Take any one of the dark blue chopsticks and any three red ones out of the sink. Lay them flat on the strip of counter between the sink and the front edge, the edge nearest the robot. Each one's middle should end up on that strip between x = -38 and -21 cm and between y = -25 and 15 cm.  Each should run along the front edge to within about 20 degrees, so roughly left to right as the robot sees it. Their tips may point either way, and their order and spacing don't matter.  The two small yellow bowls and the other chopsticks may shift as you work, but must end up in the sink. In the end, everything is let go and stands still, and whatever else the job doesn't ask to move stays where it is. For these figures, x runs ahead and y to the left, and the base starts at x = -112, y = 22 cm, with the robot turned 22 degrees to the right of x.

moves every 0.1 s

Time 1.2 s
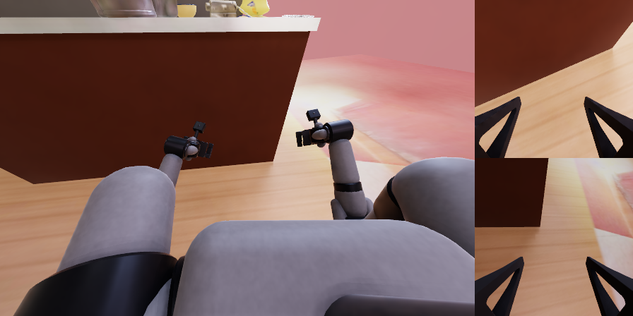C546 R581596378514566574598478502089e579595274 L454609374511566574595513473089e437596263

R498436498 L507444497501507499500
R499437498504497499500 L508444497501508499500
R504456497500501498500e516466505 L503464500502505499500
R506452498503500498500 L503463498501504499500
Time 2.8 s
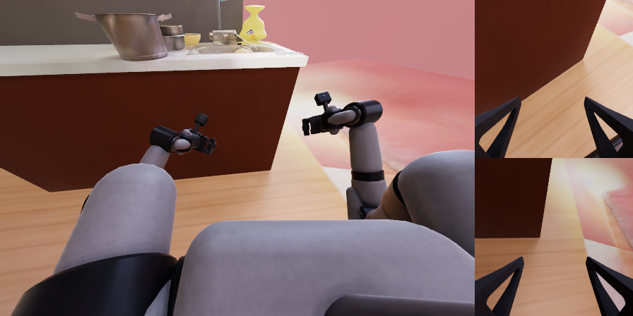C546 R584581379512563577597477503089e590589281 L465600374530563571588510454089e429587264

R499468497500500500500 L502470499500503500500
R496472497498500500500 L502478497498503500500
R500457498502498499500 L505462497500505499500
R499467498500500499500 L504470499501504499500
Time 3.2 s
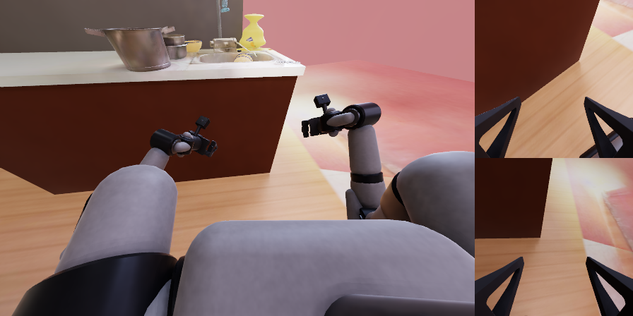C545 R585579378511563576597478504089e590588279 L468599372535564569586508449089e429584263

R499478497498502499500 L500481500e493463495
R499467498500500500500 L502470499500503500500e490458498
R495472497498500501500 L500477497
R500457498502498500500 L502462499500504500500
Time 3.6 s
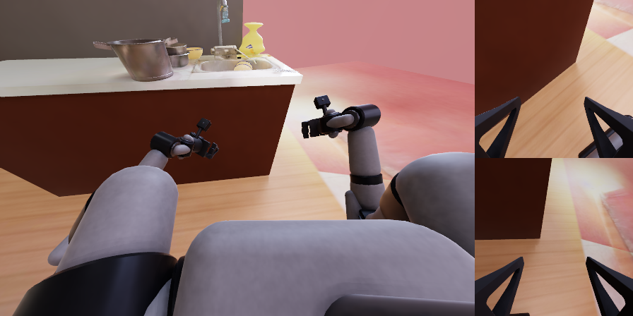C547 R582585374511564576598479504089e587593275 L467606368538563568584508446089e424586258

R500466498501500499500 L503470499501503499500
R499479497498502499500 L500482500
R498468498500499499500 L503469499501503499500e494461499
R496472497497501500500 L502477497498503500500e493460499
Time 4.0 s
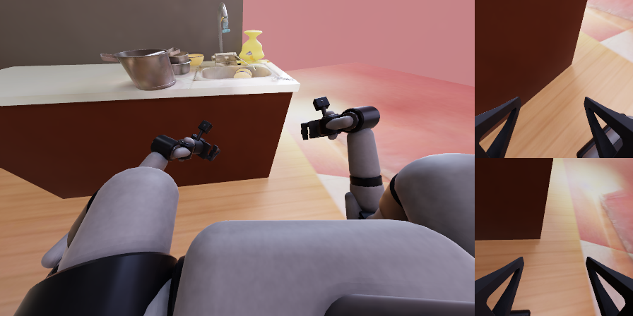C546 R583582377511564576597478504089e589589278 L470604370541563566582506443089e425581260

R501457498502499500500 L503462499500505500500
R499466498501500500500 L501470501501503500500
R498478497497502499500 L499481502
R498468497500499499500 L502469500501503500500
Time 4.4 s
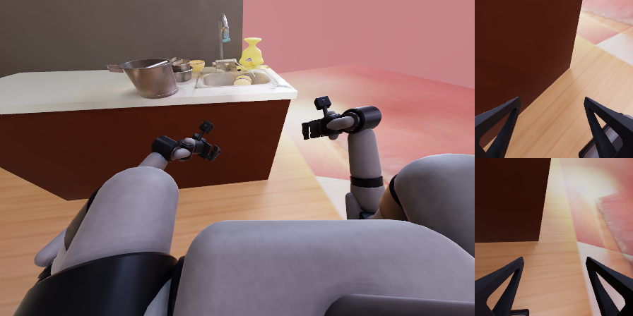C546 R586582374512563576597478503089e591590276 L474605369544561565579507440089e425579259

R497472496497501501500 L501477497498503499500
R501457498502499500500 L504463497500505499500e492457501
R499467498500500499500 L502470499500503500500e494459500
R498479497497502499500 L500483500
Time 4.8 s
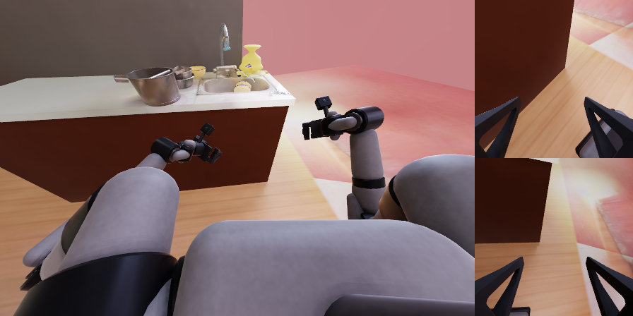C546 R584584373512563577597478503089e589592275 L474609367548562562576505435089e421580258

R499468498500500499500 L503471499500503499500
R497472497500500501500 L500472500501503499500
R499479498498502500500 L500480501
R494468495500497500500 L502471499500503500500
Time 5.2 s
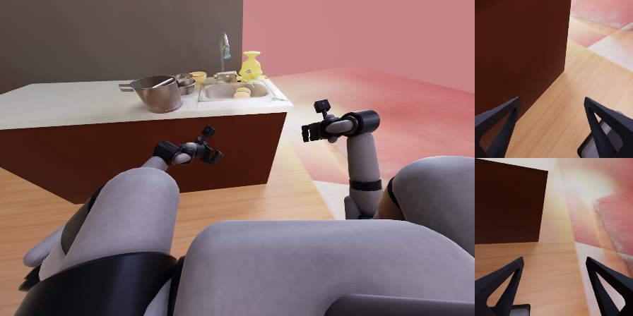C546 R583584370513564576598478502089e587592271 L474610365551560561574506433089e419578257

R491472494498497501500 L502477497498503499500
R494459493501495500500 L504462498500505499500e493456503
R495469494498499500500 L503470499500504500500e495459502
R488474489496496500500 L502466500501504500500
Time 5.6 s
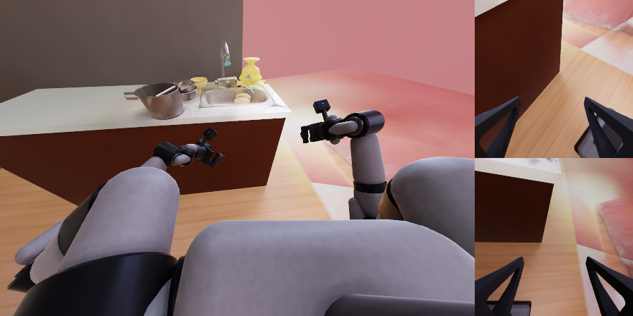C546 R581586368509564577598479506089e588594270 L475613365555561558570504429089e417578257

R478479484495491502500 L504463499500505499500
R475478482495488502500 L504458498500505499500
R477484483495488501500 L504457498500505499500
R476491483496487502500 L506453499501506499500
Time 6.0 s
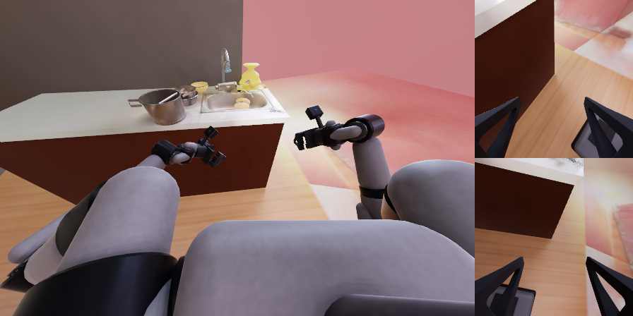C546 R568590366494568573596483523089e590594270 L475611365559560554567501425089e414577259

R477497483496488502500 L505456500502506500500e490472509
R478500483496487502500 L504461498501505500500e490474508
R478500483497487501500 L503460498501505500500
R479500485497488501500 L504460499501505500500
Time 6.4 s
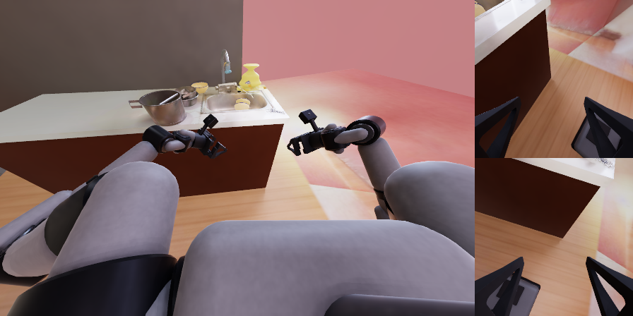C546 R558592359477572566590490543089e601584266 L478597364565558549560501420089e411569262

R478501481496487500500 L505458498500506500500
R477499483497487500500e553399493 L505455499501506500500e495468508
R483499481496488498500 L505457498500505500500
R487496485497489498500 L503462499501504500500
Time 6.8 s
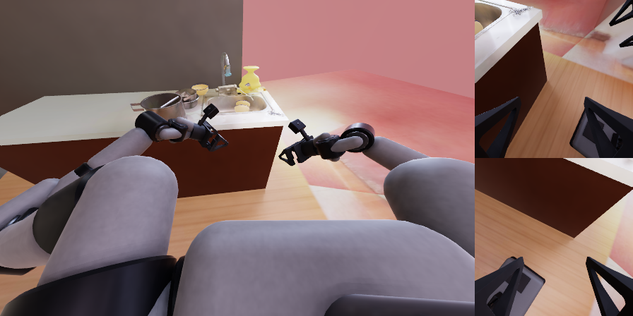C545 R552597350465575556581495558089e620558262 L485586362569558544554500416089e413563264

R485496487497489499500 L503469498501504500500
R484496490498490500500 L503475498500504500500
R486497491499492501500 L502479499
R490497494499495501500 L500481500501502500500e497483503
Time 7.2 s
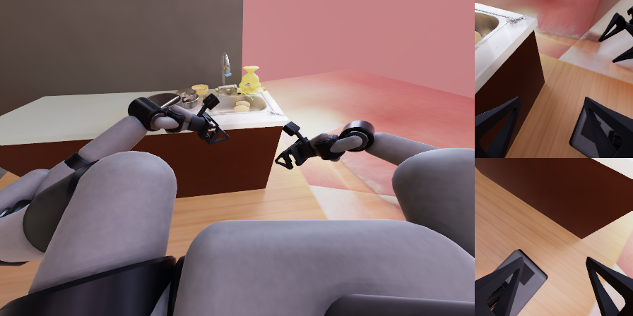C545 R547598346458576549574498567089e621548264 L486579361571557541550499413089e413560266

R494497496499497500500 L500484500e496483502
R495497497500497500500 L499485501
R494499496499497500500 L500489501500501500500
R494499496499497500500 L499490502
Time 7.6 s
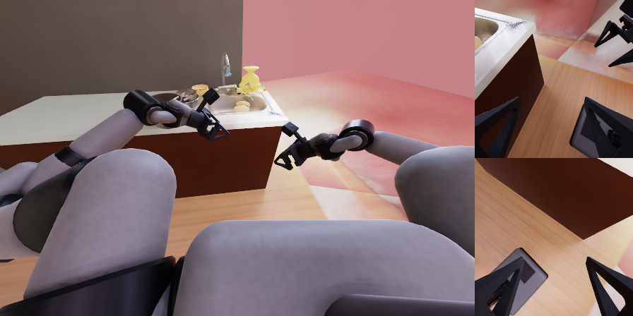C545 R545597345456577546571498570089e621546264 L487574360572557540548500412089e412555266

R494498496e500487502 L499489502
R494499496499498501500e500484501 L500490500500501500500
R499495501 L499493500e498489501
R502495504 L499495501e498490500
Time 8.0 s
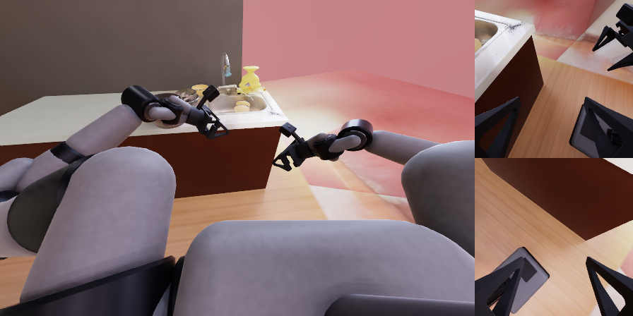C545 R543597344454577544569500572089e621544265 L488572360573557538547499412089e411554267

R500498500 L497496502
L497496503
L498496503
R500498500 L498495503
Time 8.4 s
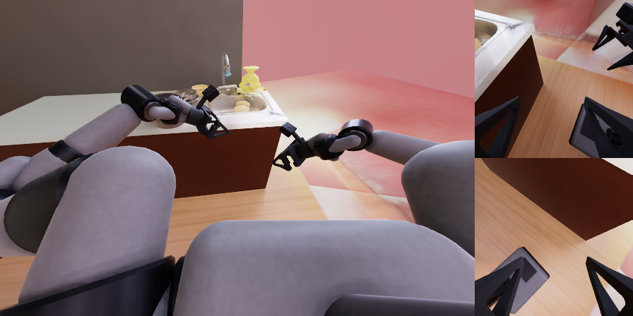C545 R543597344454577545569500572089e621543265 L487572360572557538547499412089e411553267

L499496501
L499498501
L499498501
L499498501
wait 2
B505501501
B510503501
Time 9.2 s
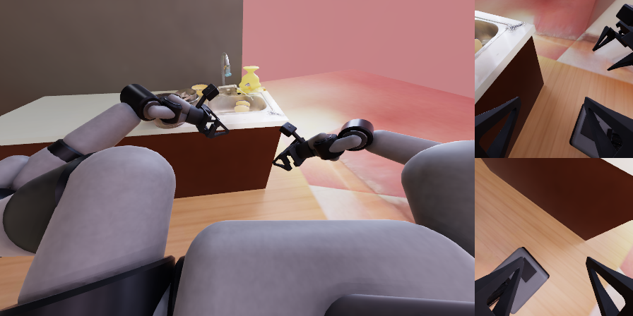C545 R543597344454577545569500572089e621543265 L487571360573557539547500412089e411552267

B514504501
B518505502
B519505502
B519505502
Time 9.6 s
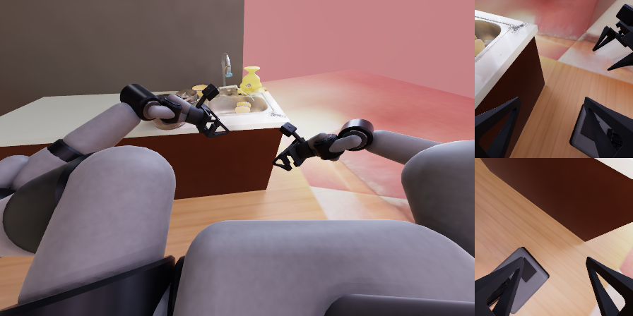C547 R542600347454577545569500572089e620546269 L486574364572557539547500412089e410555270

B519505502
B519505502
B519505502
B519505502
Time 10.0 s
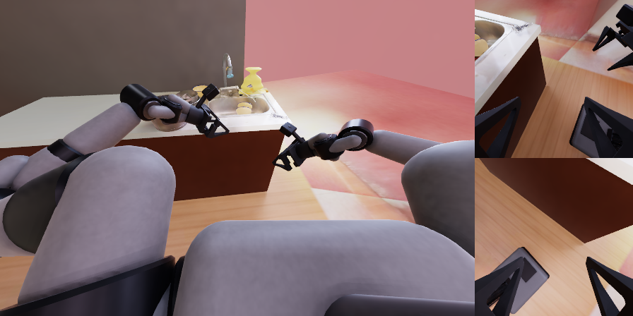C546 R542599344454577545570500572089e619545264 L485573361573557538547500412089e409554268

B519505502
B519505502
B519505502
B519506502
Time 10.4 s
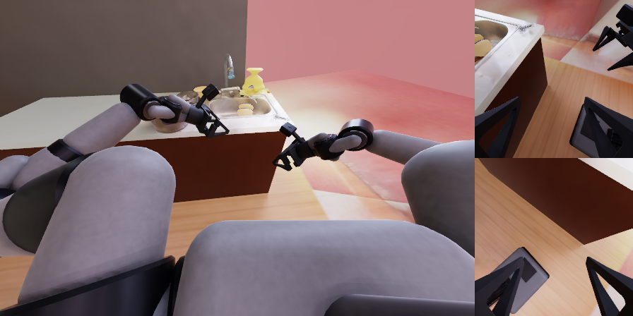C546 R543597345454577545569500572089e620543266 L486571361573557539547500412089e410552268

B519506502
B519506502
B519505502
B519505502
